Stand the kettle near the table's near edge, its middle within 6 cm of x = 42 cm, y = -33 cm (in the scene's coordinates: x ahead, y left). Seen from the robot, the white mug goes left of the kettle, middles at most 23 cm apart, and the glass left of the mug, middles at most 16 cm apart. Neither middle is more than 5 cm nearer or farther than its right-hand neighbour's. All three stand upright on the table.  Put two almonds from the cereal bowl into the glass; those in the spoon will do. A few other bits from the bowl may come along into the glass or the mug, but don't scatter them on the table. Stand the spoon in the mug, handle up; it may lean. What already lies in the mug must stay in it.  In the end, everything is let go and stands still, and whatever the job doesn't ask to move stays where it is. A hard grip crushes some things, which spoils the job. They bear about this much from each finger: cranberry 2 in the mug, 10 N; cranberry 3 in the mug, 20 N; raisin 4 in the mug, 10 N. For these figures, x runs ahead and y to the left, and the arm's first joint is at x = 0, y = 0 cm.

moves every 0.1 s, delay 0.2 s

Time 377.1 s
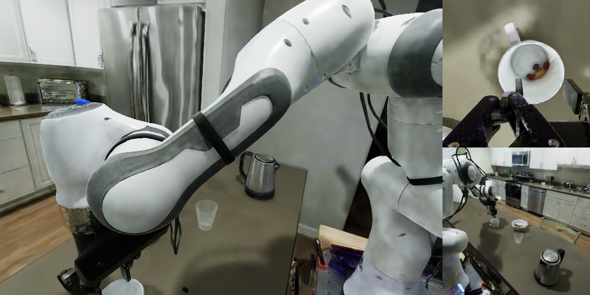C520 R457605324503600504442505418049e563492340

R491499497505500497500
R491499497505500498500
R491499496505500498500
R492500497505500498500
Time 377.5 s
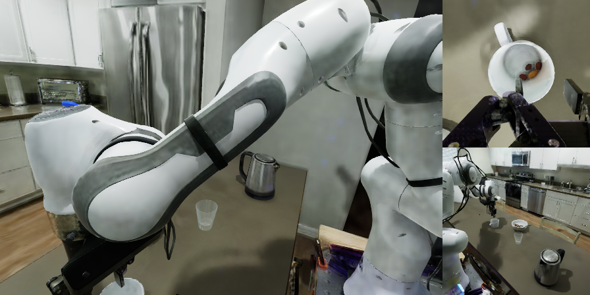C520 R455606321504600504442506418049e561493339

R493499499505500497500
R495499502505500497500
R495498504505500497500
R496498505505499498500
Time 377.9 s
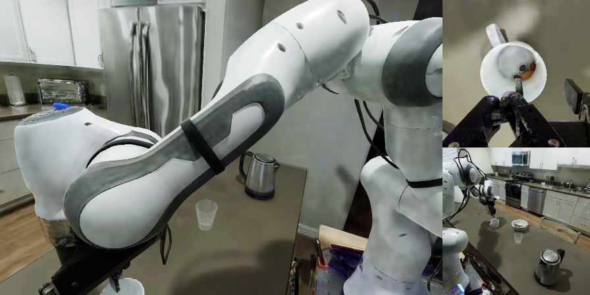C520 R454606319504600505442506419049e560494338

R496498505505499498500
R497498505505499498500
R497498504505500498500
R497498504505500498500
R497498504505500498500
R497498505505500498500
R497498505505500498500
R496498504504500498500
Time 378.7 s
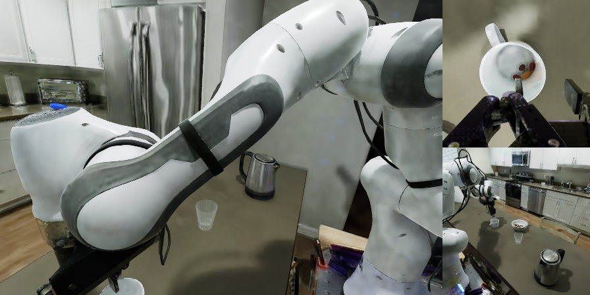C520 R454606319504600506442507419049e560495338

R496499503503500499500
R497500502
R499501502
R500500502
